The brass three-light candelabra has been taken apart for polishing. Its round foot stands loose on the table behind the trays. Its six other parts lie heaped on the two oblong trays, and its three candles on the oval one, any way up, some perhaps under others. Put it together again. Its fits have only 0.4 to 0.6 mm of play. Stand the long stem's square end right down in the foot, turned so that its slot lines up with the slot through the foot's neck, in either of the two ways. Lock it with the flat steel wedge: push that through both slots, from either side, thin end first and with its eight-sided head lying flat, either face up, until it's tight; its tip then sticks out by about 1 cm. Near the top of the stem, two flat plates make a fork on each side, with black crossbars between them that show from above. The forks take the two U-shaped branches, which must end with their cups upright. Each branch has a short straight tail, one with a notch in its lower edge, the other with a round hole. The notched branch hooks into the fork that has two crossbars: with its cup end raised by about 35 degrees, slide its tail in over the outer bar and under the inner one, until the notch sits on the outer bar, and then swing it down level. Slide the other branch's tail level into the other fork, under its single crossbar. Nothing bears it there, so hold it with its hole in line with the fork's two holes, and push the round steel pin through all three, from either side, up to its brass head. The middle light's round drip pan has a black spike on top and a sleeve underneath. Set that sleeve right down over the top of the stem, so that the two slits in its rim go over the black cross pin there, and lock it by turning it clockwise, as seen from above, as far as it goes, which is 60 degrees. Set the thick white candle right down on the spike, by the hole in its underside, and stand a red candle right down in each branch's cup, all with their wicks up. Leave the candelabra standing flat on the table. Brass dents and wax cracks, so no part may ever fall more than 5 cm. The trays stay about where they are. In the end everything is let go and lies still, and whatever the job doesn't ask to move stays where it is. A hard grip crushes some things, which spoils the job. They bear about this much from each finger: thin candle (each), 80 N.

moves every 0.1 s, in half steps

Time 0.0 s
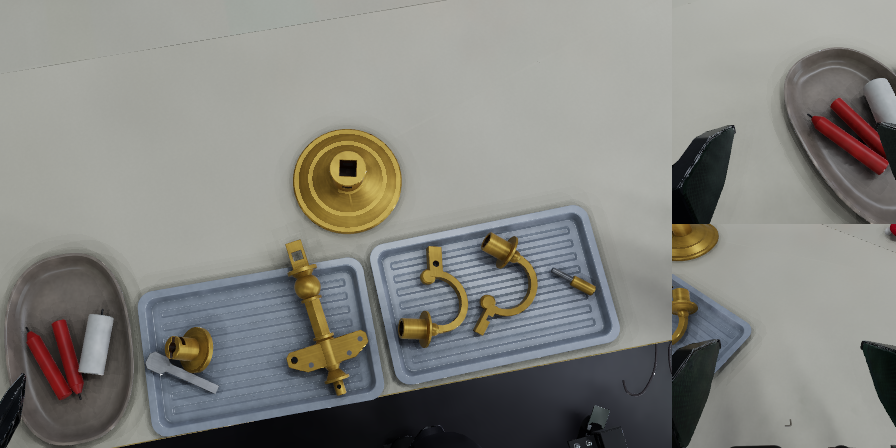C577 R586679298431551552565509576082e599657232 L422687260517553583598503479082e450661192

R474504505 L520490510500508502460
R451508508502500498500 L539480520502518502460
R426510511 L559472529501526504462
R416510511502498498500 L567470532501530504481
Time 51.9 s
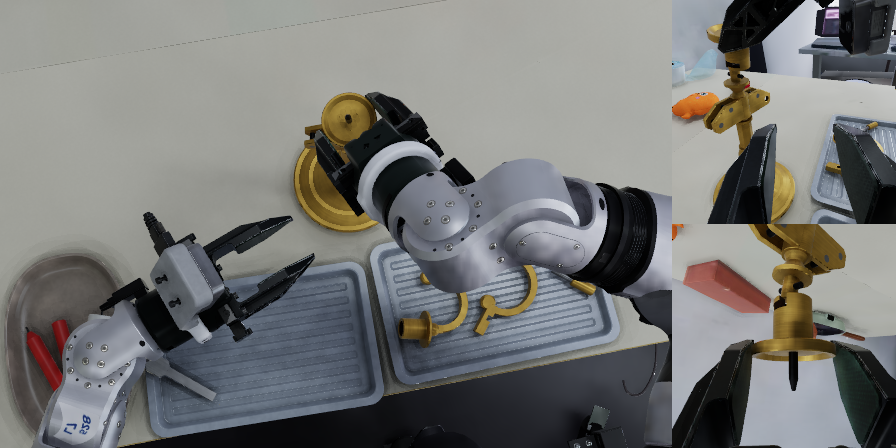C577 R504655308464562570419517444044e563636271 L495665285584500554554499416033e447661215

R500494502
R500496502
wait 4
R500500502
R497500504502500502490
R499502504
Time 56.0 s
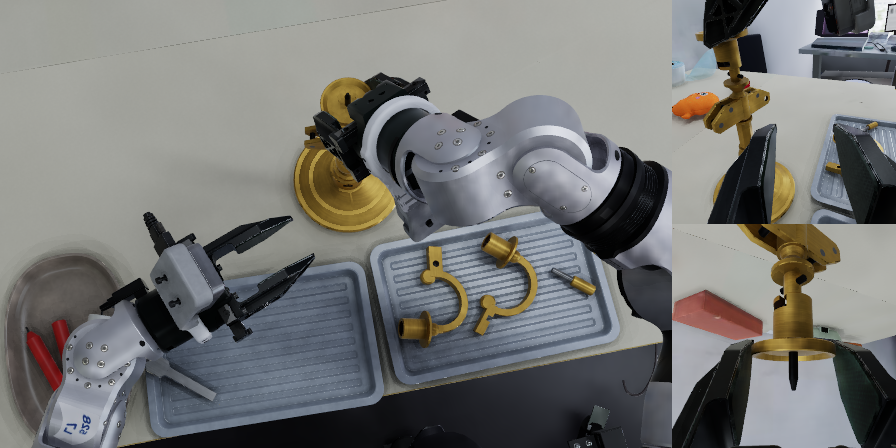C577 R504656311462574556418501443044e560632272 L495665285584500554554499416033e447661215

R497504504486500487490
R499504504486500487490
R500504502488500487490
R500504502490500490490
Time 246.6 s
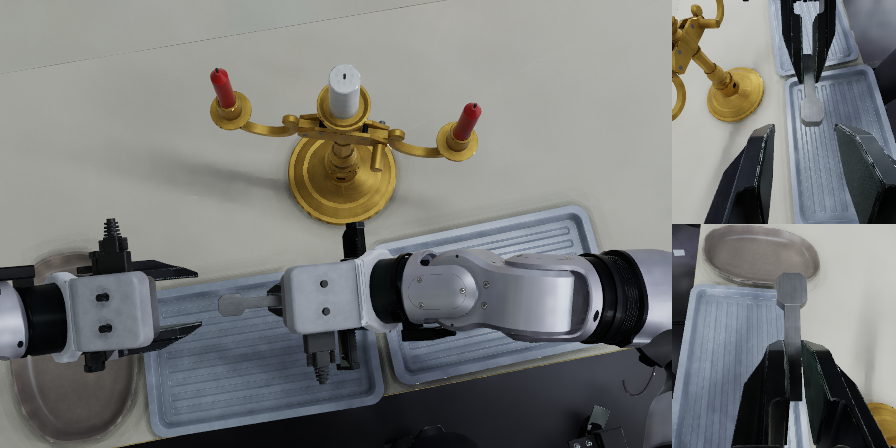C577 R489673272418557500489484598009e568652268 L475662272577560521512519403035e442628216

R503478517505498505492
R499482514505500505492
R496484509503502505492
R498486512
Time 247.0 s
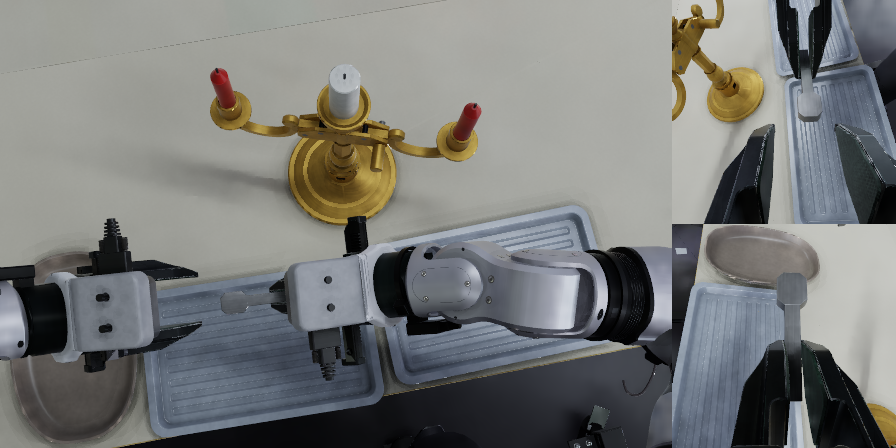C577 R490672273418557499488483598009e569651268 L475662272577560521512519403035e442628216

R498486510
R498486510
R498486510
R496490507
R499494504
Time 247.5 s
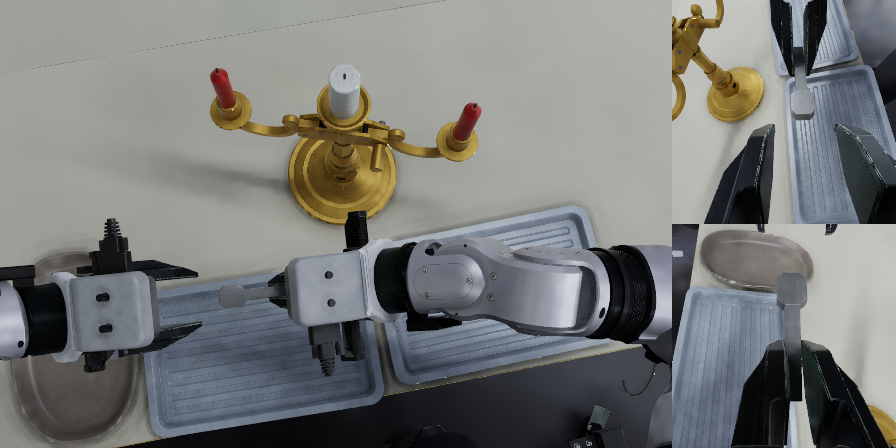C577 R489670274417556501489482598009e569651268 L475662272577560521512519403035e442628216

hold
hold
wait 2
L508506502500500502500
L515512505499500504500
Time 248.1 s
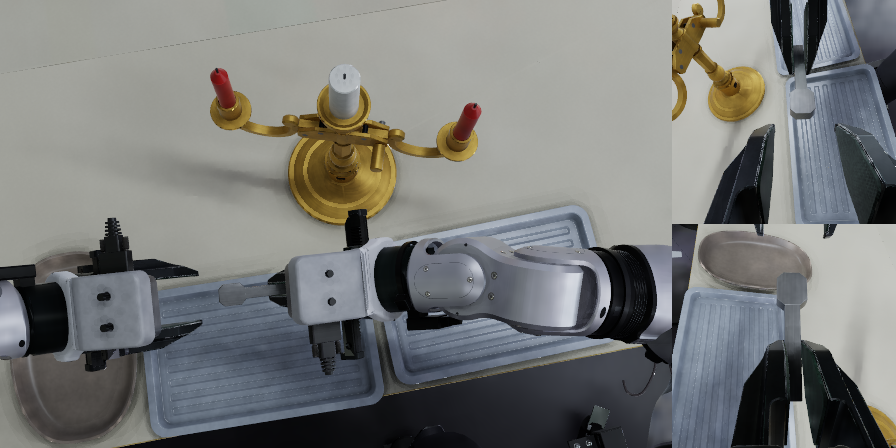C577 R489670274417556501489482598009e569651268 L476663272576561522513519403035e442628216

L523518507497500505500
L523518509
L517514506
L513512505500498502500
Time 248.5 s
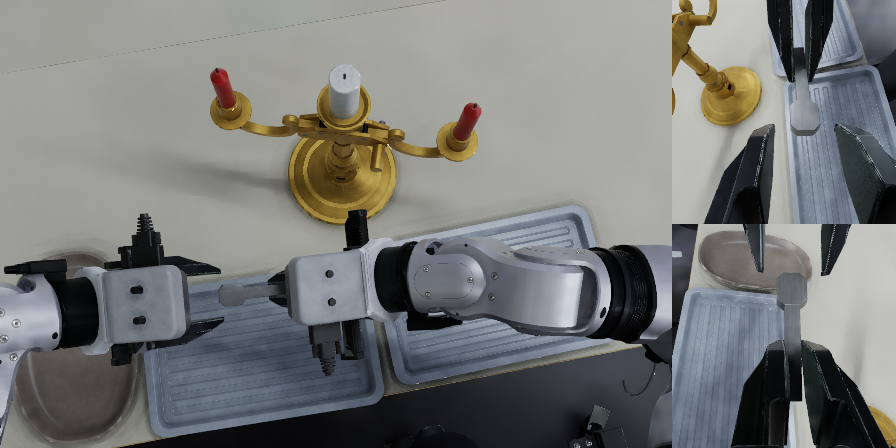C577 R489670274417556501489482598009e569651268 L479666273575562521512518402035e442629218

L513510505
L513512505
L511510504
L509510504
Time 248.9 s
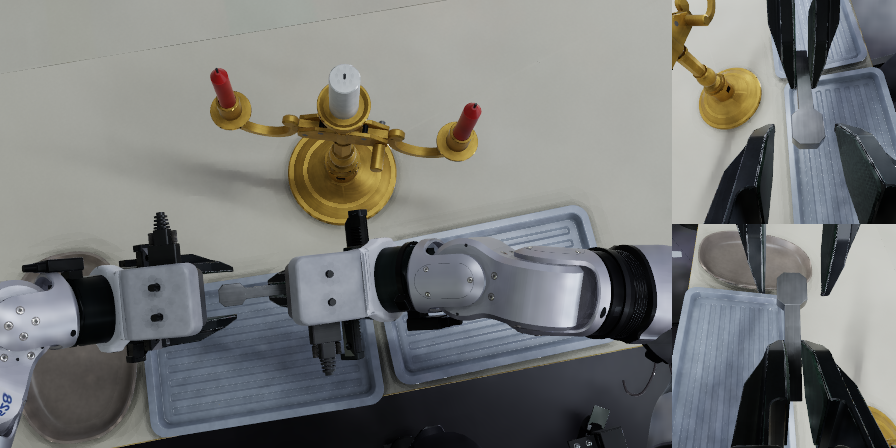C577 R489670274417556501489482598009e569651268 L482668274575563521512518402035e442629219

L510510502
L508508502
L504504501
hold
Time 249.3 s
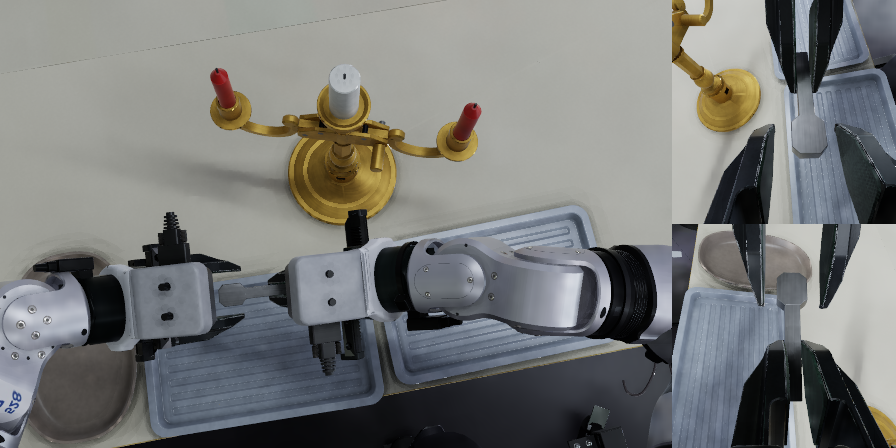C577 R489670274417556501489482598009e569651268 L483669274575563521512518402035e442630219

L500500500498500502490
L500500500498500502490
L500500500500500500476
L500498500500500500481
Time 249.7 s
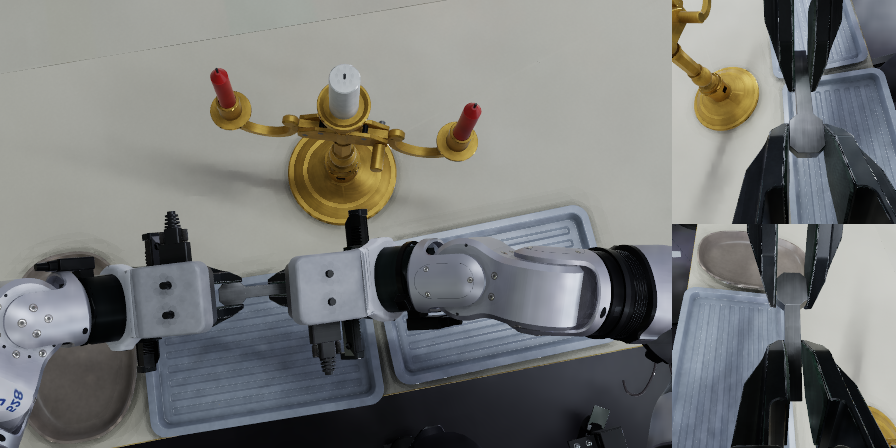C577 R489670274417555501489482598009e569651268 L483669274575563520513517402018e442630220

L500498500502500500490
L500498500502500500490
L500498502502500500490
hold
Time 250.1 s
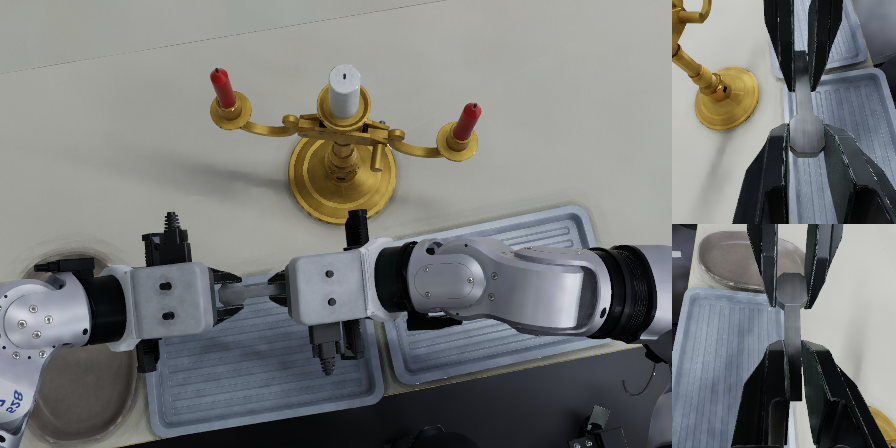C577 R489670274417555501489482598009e569651268 L483669274574563521513517402018e442630219

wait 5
R500500502500500500514
R500500502500500500512
R500500502500500500510
R500502502
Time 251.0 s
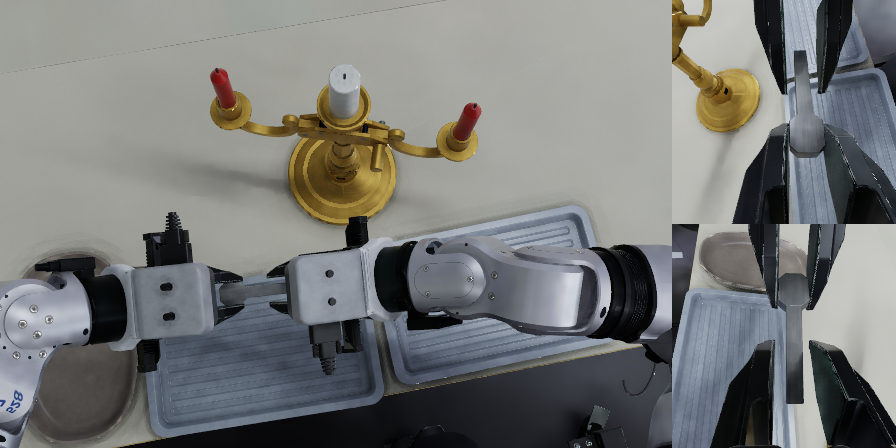C577 R489670274417555501489482598020e569651268 L483669274575563521512518402018e442630219

hold
hold
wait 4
R509494498 L518514500499496496490
R519486498 L536526501499490494490
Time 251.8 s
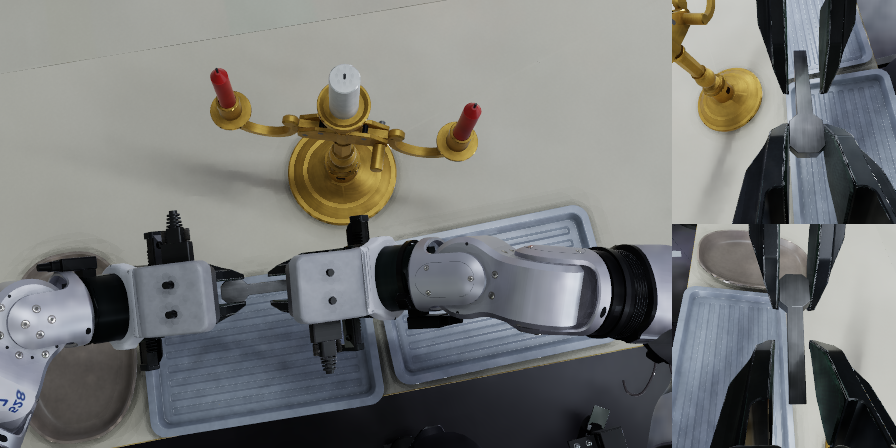C577 R490670275417556502489481598020e570651268 L484670275575562523514518403018e442630220

R533480499 L557542500500486490490
R543478499498502502500 L564550499500482488490
R541480500 L557548500500484490490
R543488507495508503500 L559546500500482490490
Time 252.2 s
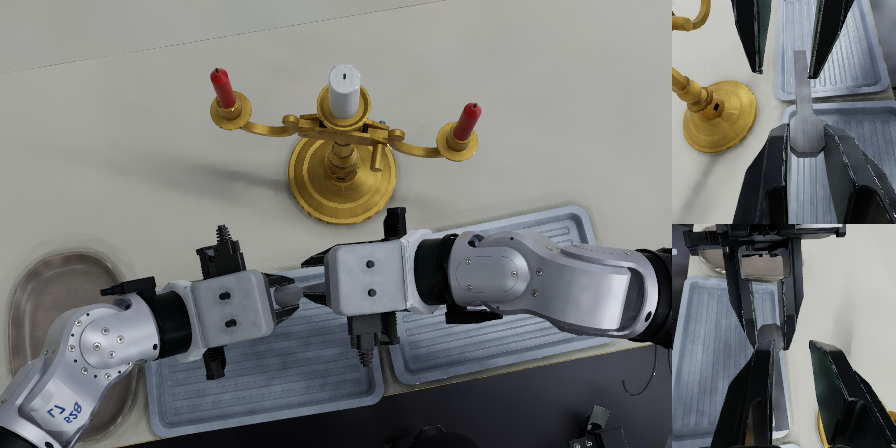C577 R496667276417556504492481598020e575649266 L494676275576557529524517404018e442633221

R550496514493512505500 L563546503502480488490
R551500519493514505500 L559544500502480488490
R552506525494518507500 L553538501502478490490
R553516531492522509500 L549536502502476490490
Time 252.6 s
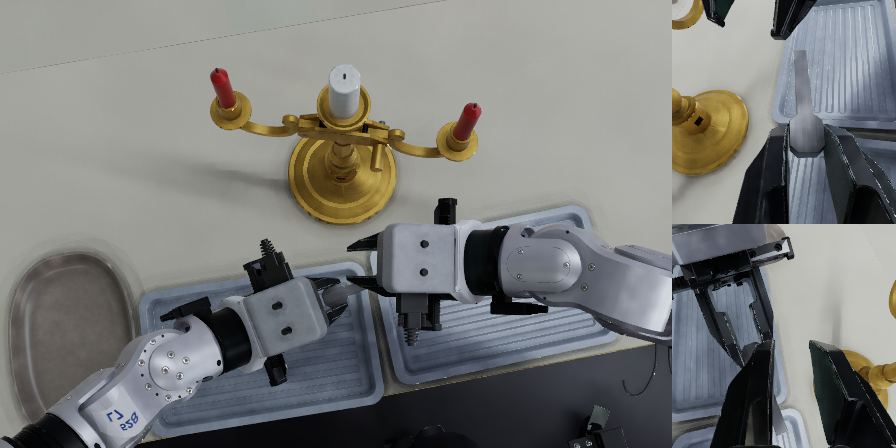C577 R507670280417555510503487599020e584649260 L505684276576551542539516409018e443640226

R552518535493522507500 L547534500502478490490
R551516539494524509500 L540528502502476490490
R556520546494526507500 L536524503504474491490
R554522544494526507500 L532520503502476490490e513548505
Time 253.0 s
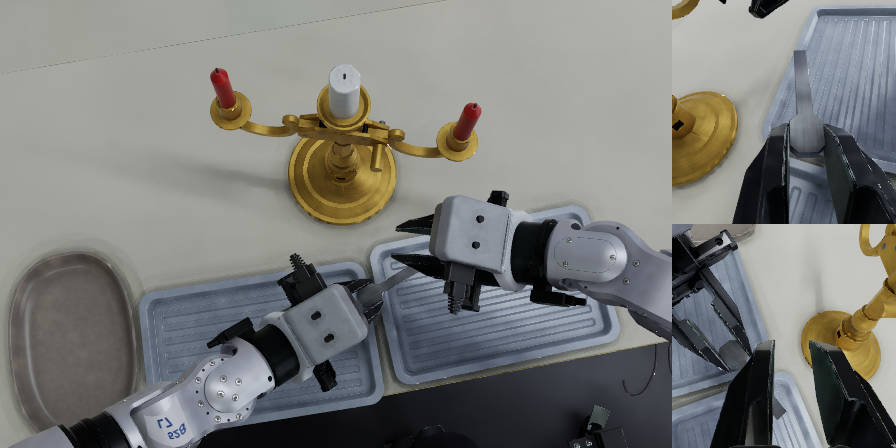C577 R517675286417553519518494598020e591650253 L512689277571546553554513417018e446647229

R554518546494526507500 L526518501502476490490e514548503
R560522547494528507500 L523510509504472491490
R553518542495524505500 L521504508506476493490
R547514538497522505500 L517506508504474493490
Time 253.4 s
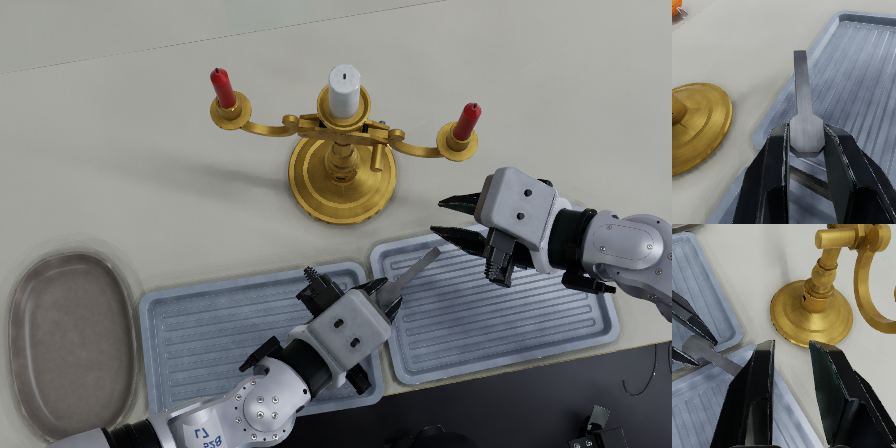C577 R526679293419551529533499594020e594650248 L516692279563542565568511427018e449655230

R546514536497520505500 L512508511502468490490
R534510525497514504500 L508508512500462488490
R518500514500508500500 L499508514500460490490
R505496505 L489508516497458493490
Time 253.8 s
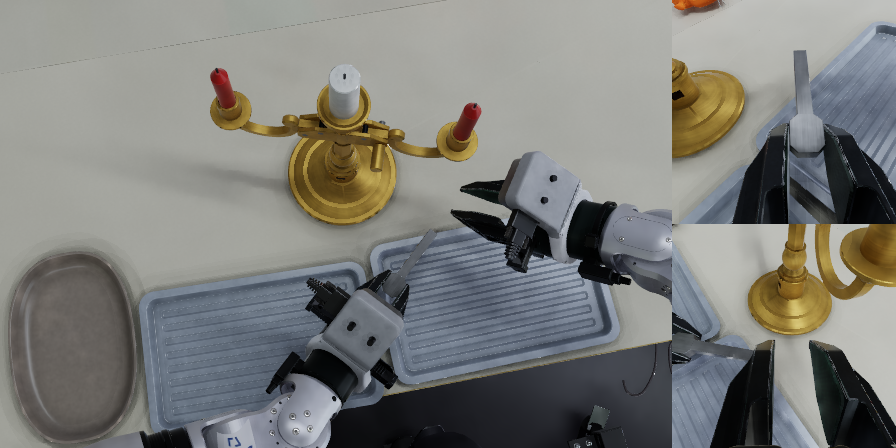C577 R530682296420550534540501592020e595651246 L516694282549538578583507444018e453662230

R504498503e500506498 L485506515497458493490
L477508514495458493490
R502496500 L473508511495458495490e524536484
L467508510495458495490e522532484
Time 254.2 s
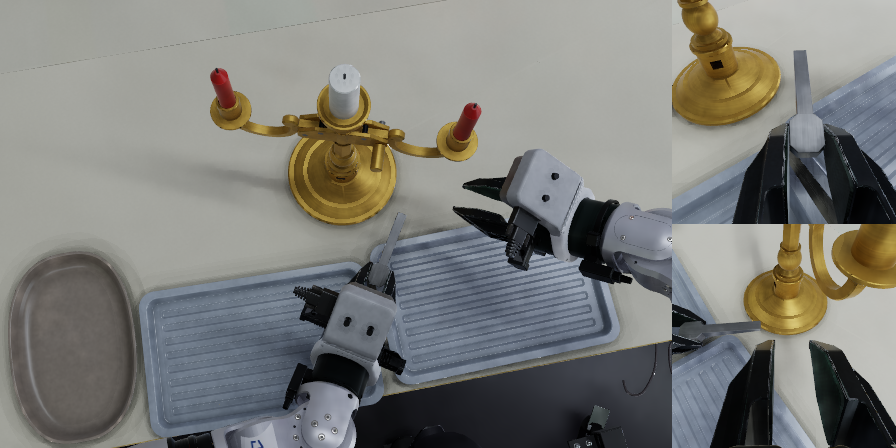C577 R531681297421551535541500591020e595651246 L512696284529540587595502468018e457668229

L465508509495458497490
L462508508492460498490
L467510503490464498490
L473508501492474498490
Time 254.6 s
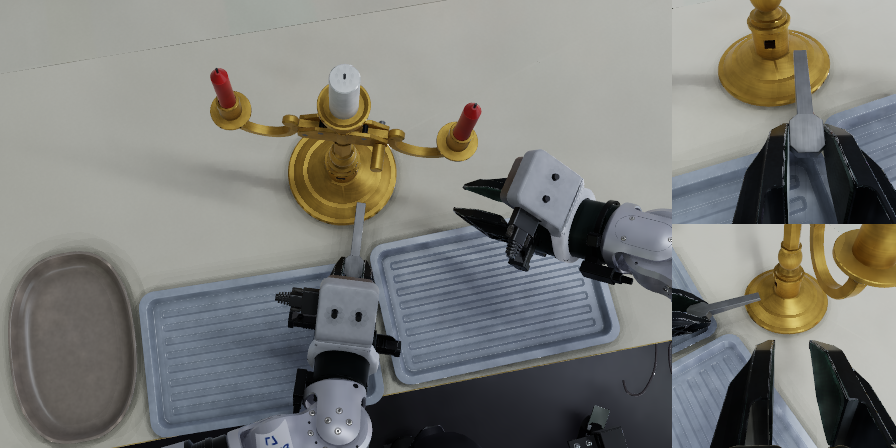C577 R531681296421551535541500591020e595651246 L506697286509543590599501490018e460671228

L481506502494480499490
L487504505496486499490
L491506506496488499490
L495504505498490500490
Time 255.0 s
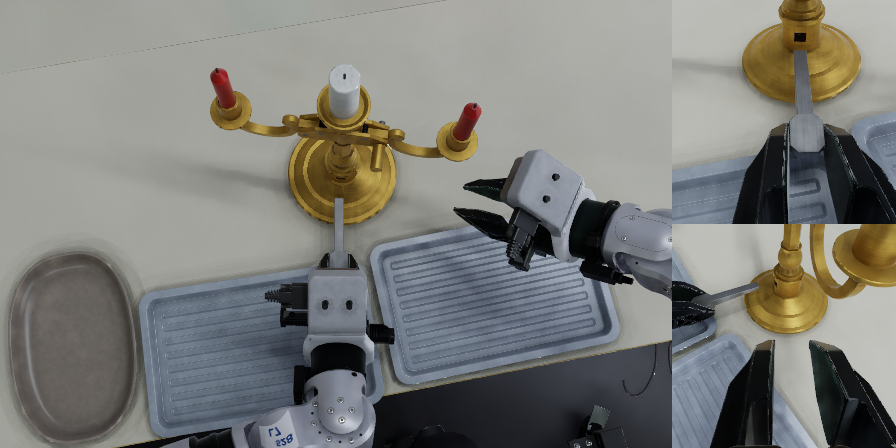C577 R531681296421551535541500591020e595651246 L502698288499546589600500501018e461672229

L498502508498494500490e513510497
L502500511e511510498
L502498511500498500490
L505498505
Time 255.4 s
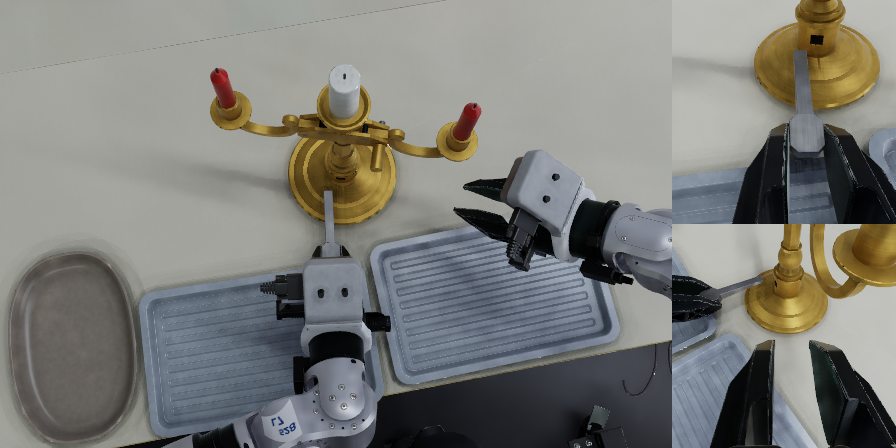C577 R531681296421551535541501591020e595651246 L500699290494547588600501507018e463673228

L508498500
L509496498
L509496498
L509496498
L509496498
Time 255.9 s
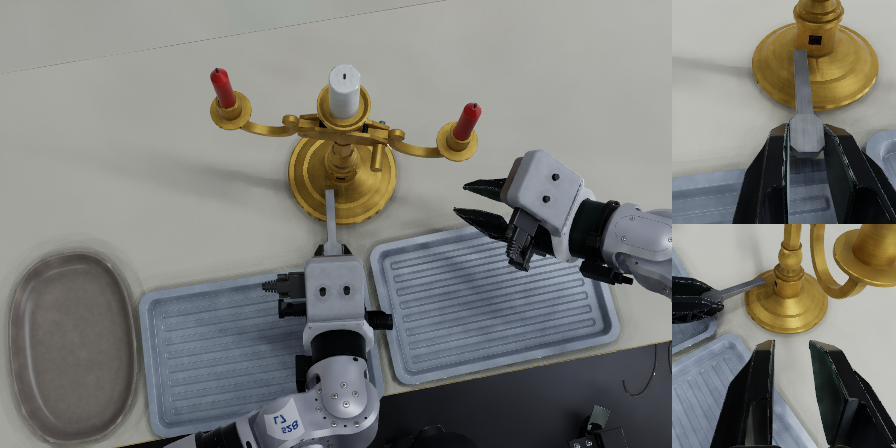C577 R531681296421551535541501591020e595651246 L501699290493547588600501507018e464674229

L509496498
L504498499
hold
hold
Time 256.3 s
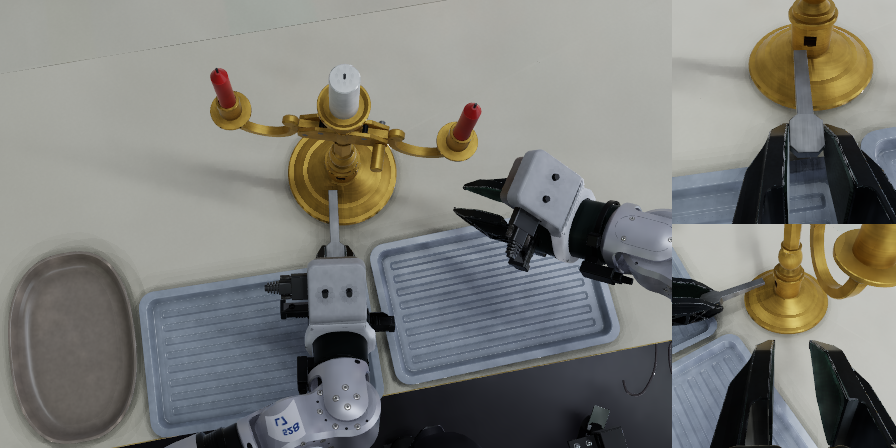C577 R531681296421551535541501591020e595651246 L501699290494547588600501506018e464674229

hold
L503498505
L504498511
L503500515498500500490
L499502516
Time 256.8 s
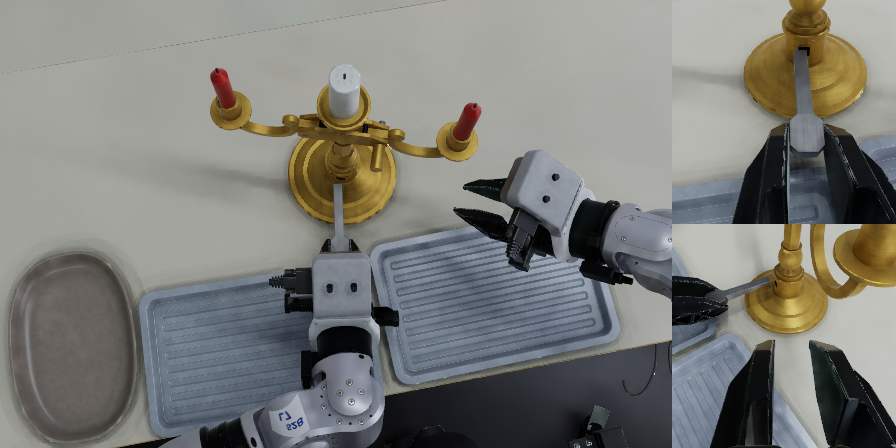C577 R531681296421551535541501591020e595651246 L502698291495546589600501505018e464673230

L497504514
L498504510
L496504507
L496504507
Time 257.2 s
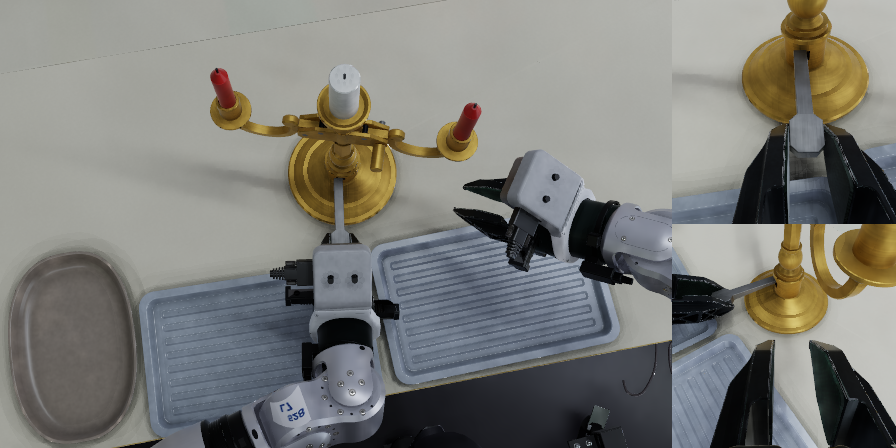C577 R531681296421551535541501591020e595651246 L502698293495547588600501505018e465673231

L497502505
L497500505
L499498504
L501498504
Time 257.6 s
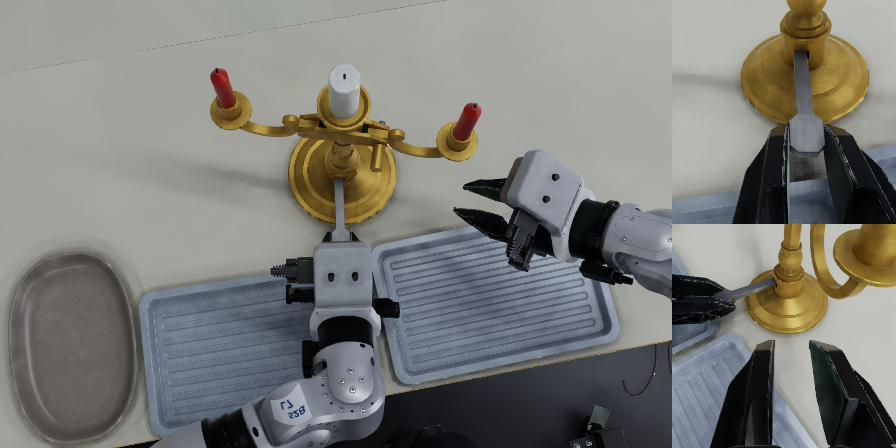C577 R531681296421551535541501591020e595651246 L503698293495547588600501505018e465673231

L501498504
L503498505
L503498505
L504498503
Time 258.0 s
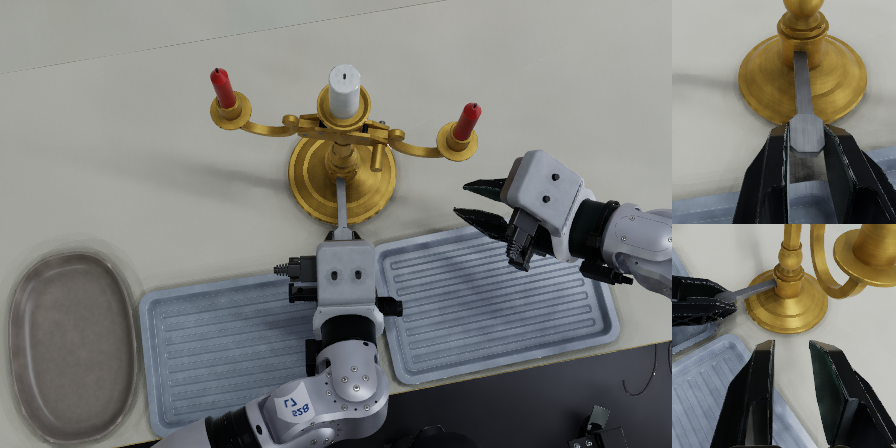C577 R531681296421551535541501591020e595651246 L503698293495547588600501506018e466673232

L502498502498500498490
L501498504498504498490
L497498504498512498490e488498491
L495500503500520498490e478492487
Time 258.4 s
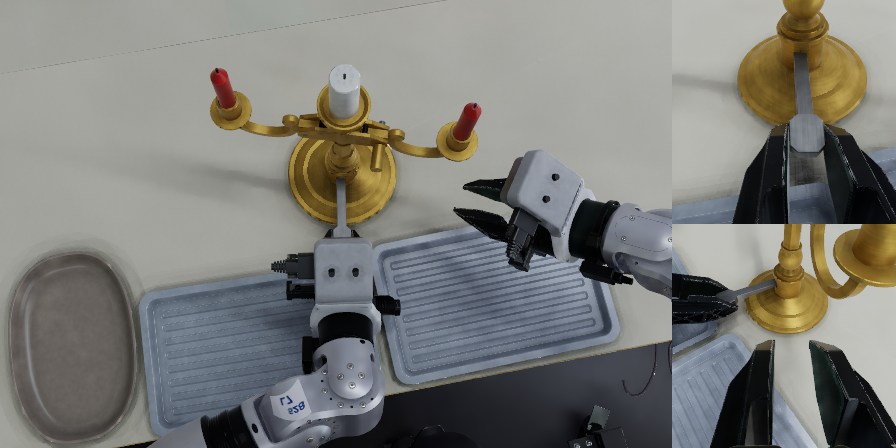C577 R531681296421551535540501591020e595651246 L503698294498548588600500503018e464673231

L491500504500524498490
L491500504500524500490
L491500502500520500490
L496500501500510500490
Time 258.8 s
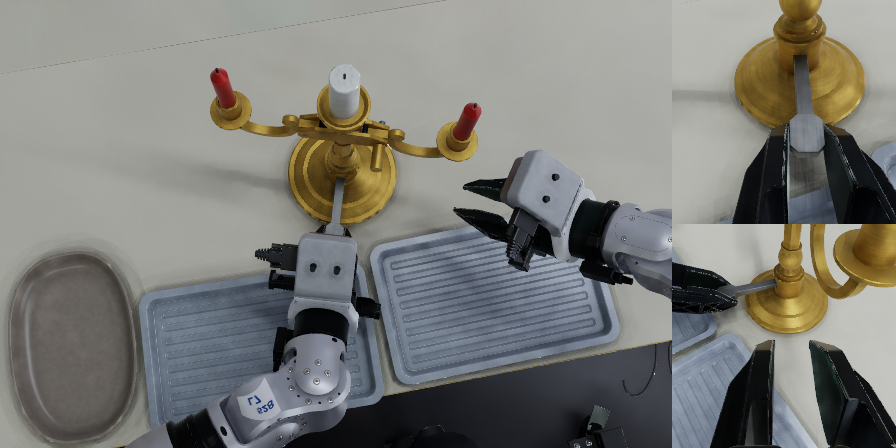C577 R531681296421551535540501591020e595651246 L501698294509548587599500490018e460670230

hold
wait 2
L499500506
L500500510
L501500516
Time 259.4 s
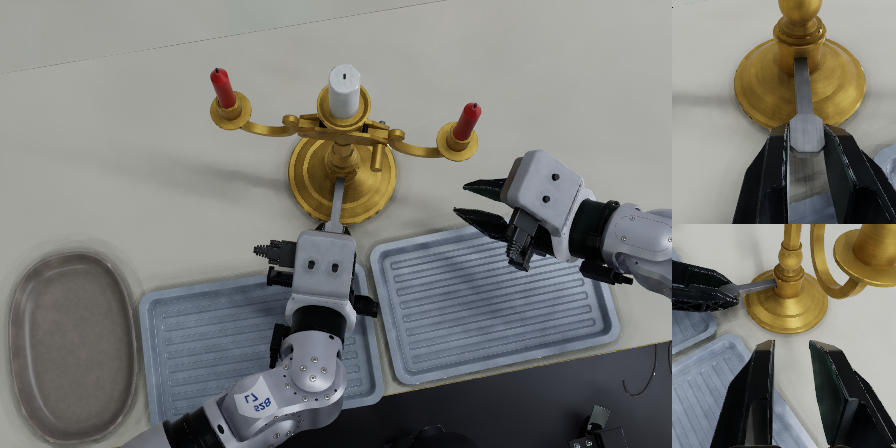C577 R531681296421551535540501591020e595651246 L501698295510547587599501489018e459670230

L502500521
L501500523498502498490
L501500525
L503500525
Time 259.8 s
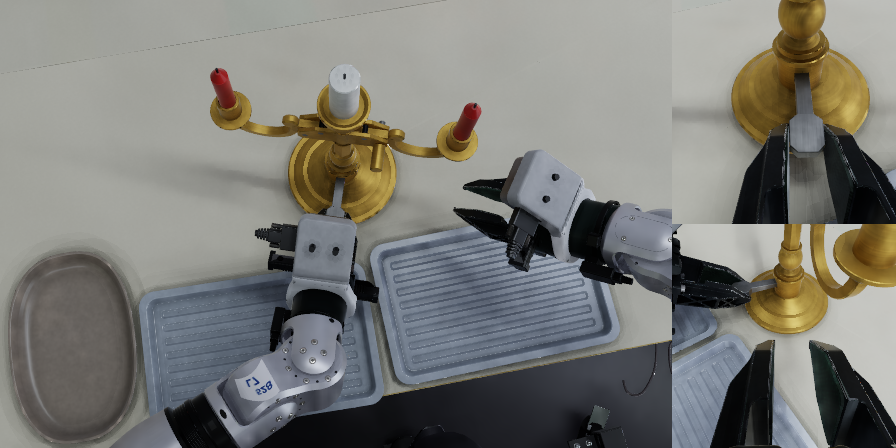C577 R531681296421551535540501591020e595651246 L501698299511548587599500488018e461669232

L501500525
L500500518
L499500514
L501500513500500500490
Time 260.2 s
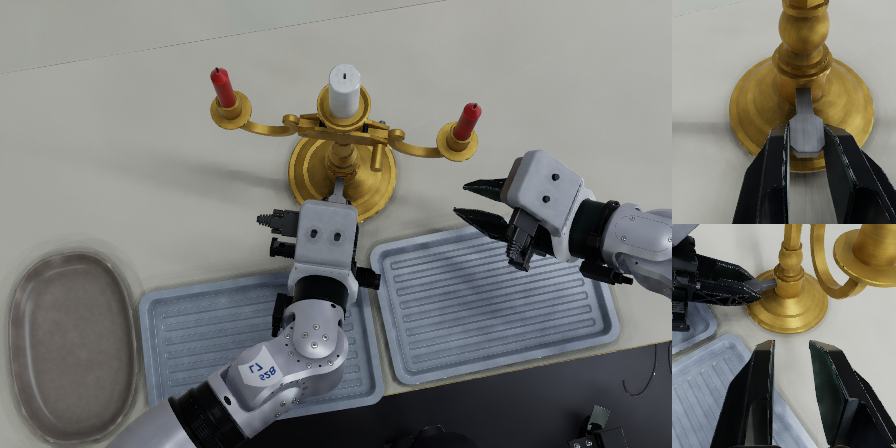C577 R531681296421551535540501591020e595651246 L502698302511548587599500488018e462669234

L499498514
L499498514
L500498510
L500496512
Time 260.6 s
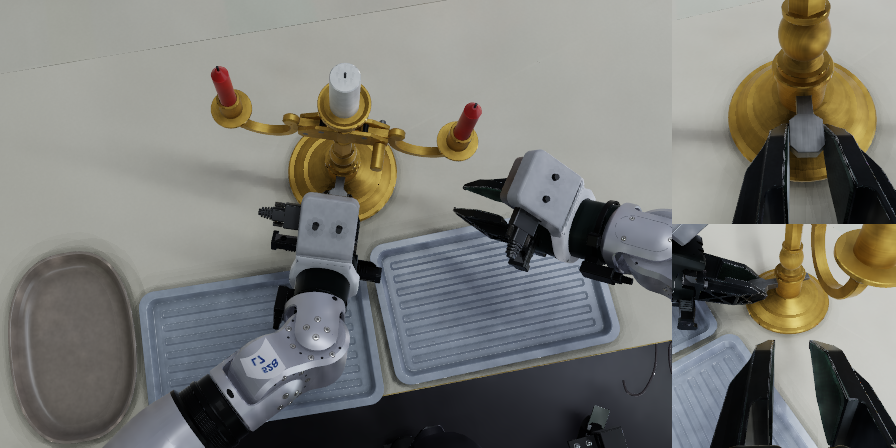C577 R531681296421551535540501591020e595651246 L502698303511548587599500488018e462669235

L498496510
L498494510498500500490
L498494510
L500494510496500499490
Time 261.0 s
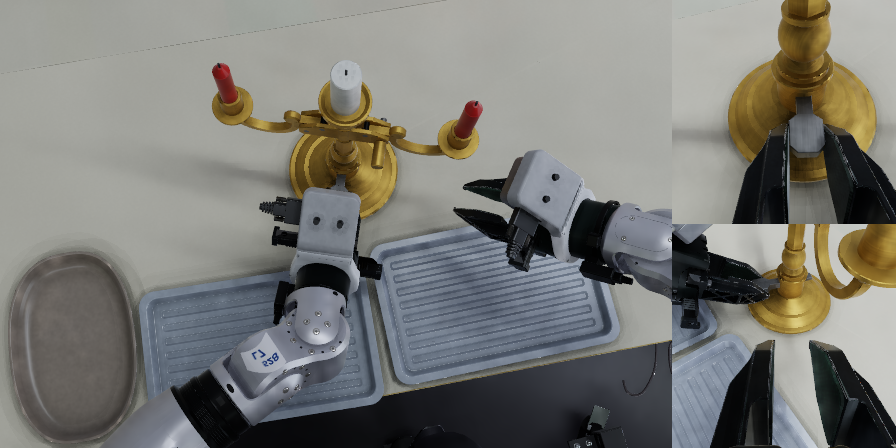C577 R531681296421551535540501591020e595651246 L502698304511549586599500487018e463668236

L500494508
L496494507
L497494505
L499494506
L499494506
L499494506
L497494505
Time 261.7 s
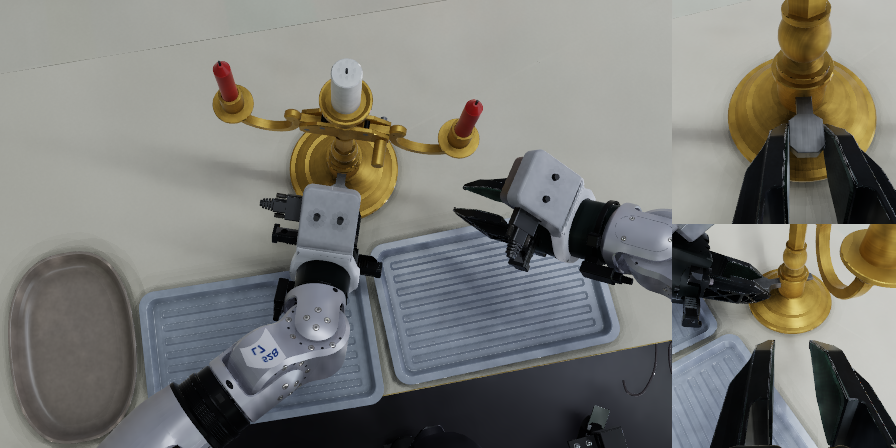C577 R531681296421551535540501591020e595651246 L502698304511550586599500487018e463668236

L497494505
L497494505
L499494506
L499494506502498500514
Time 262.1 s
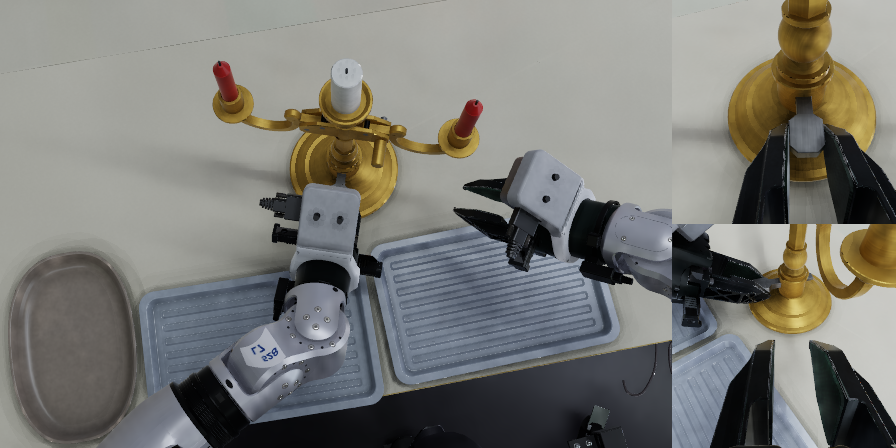C577 R531681296421551535540501591020e595651246 L502698304511550586599500487018e463668236

L499494506502498500512
L499496504502498500509
L494504499
L496504499
L496504499
L496504499
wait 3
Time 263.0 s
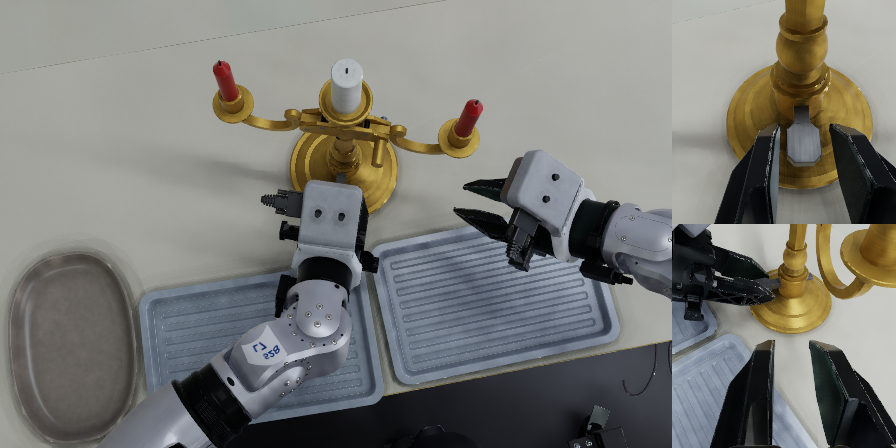C577 R531681296421551535540501591020e595651246 L503697305512549586599499487029e463668237

hold
L498494489
L496490481
L493478464
L491472453
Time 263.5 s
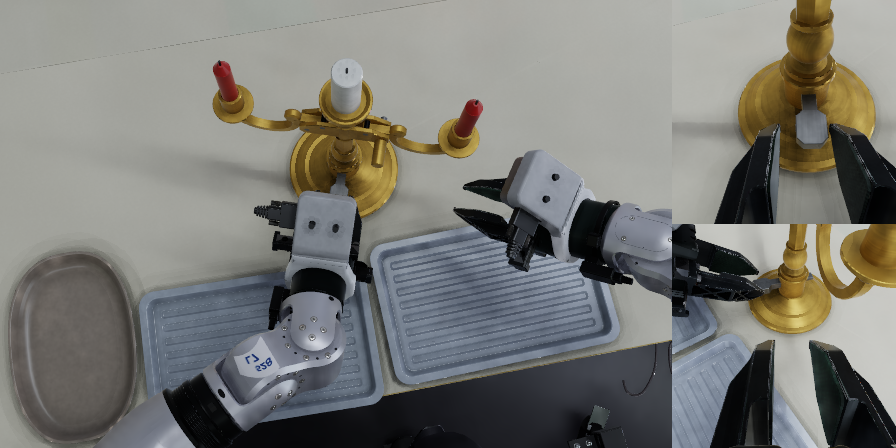C577 R531681296421551535540501591020e595651246 L501695301510549586599501488029e460667235

L495478464
L490484471
L484488478
L476490477
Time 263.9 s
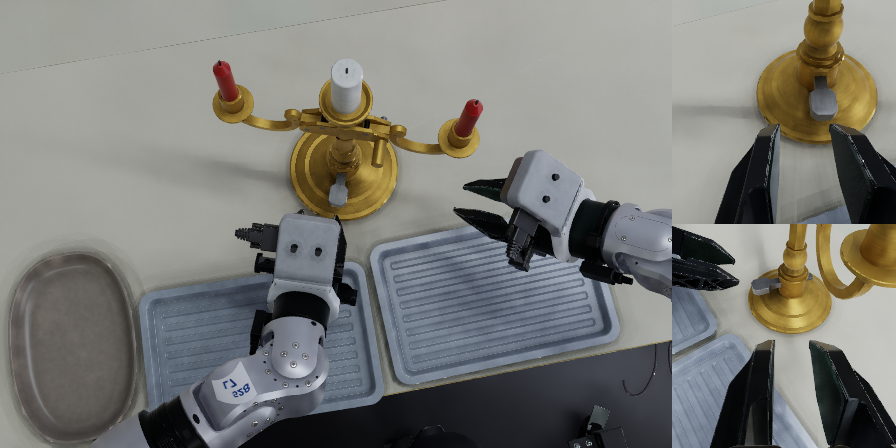C577 R531681296421551535540501591020e595651246 L497693296510549586599502488029e456666231

L485488483
L494492489
L495496493
L493498494
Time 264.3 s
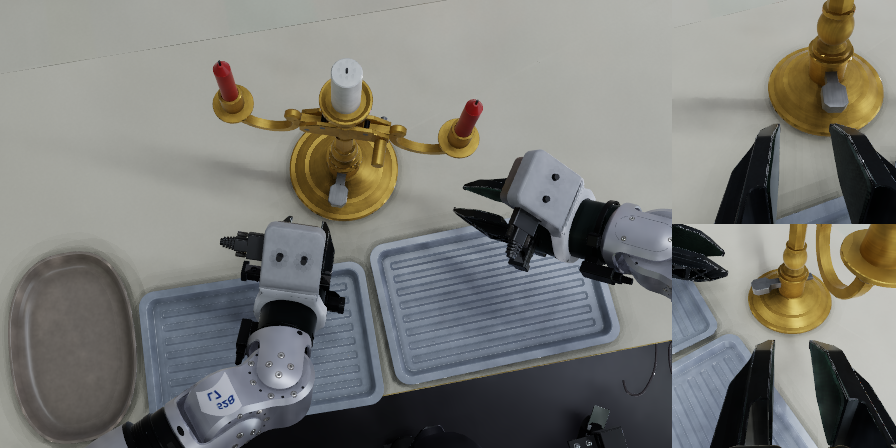C577 R531681296421551535540501591020e595651246 L495692295510549587599501488029e454665229

L487500495
L487498495
L489500496
L491498496
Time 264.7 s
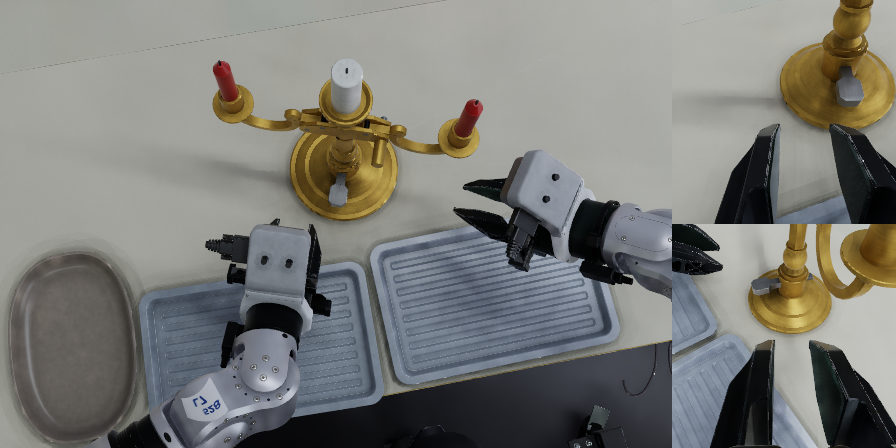C577 R531681296421551535540501591020e595651246 L491692294510549587599501488029e452663227

L496498497
hold
L504500499
hold
hold
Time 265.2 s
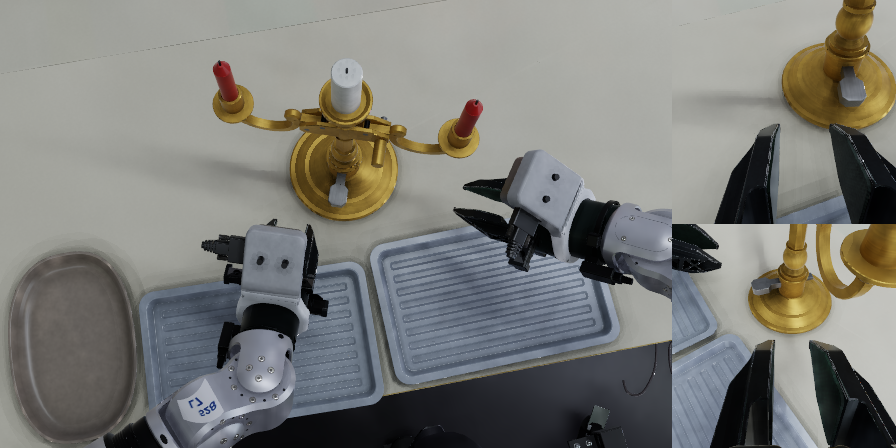C577 R531681296421551535540501591020e595651246 L491692294510549587599501488029e451663226

hold
hold
hold
hold
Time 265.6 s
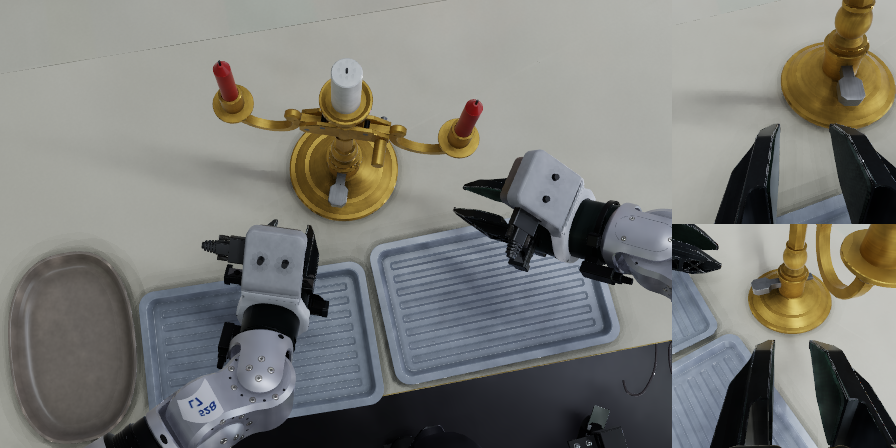C577 R531681296421551535540501591020e595651246 L491692294511549586599500488029e451663226

hold
hold
hold
hold
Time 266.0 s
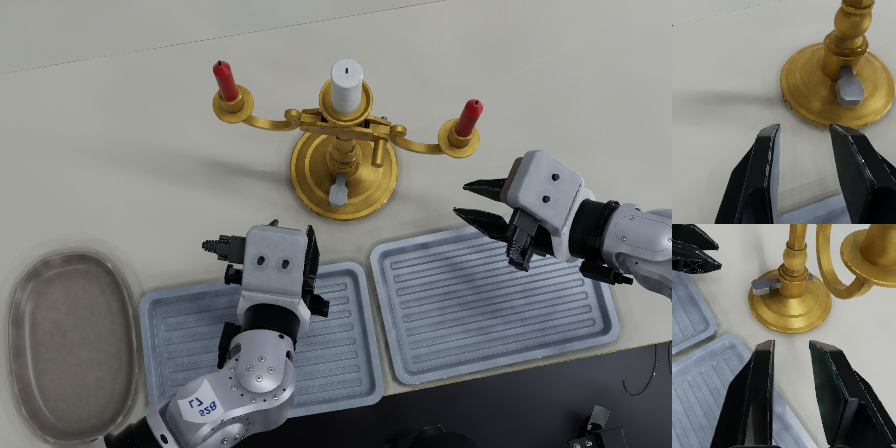C577 R531681296421551535540501591020e595651246 L491692294511549586599500488029e451663226

hold
hold
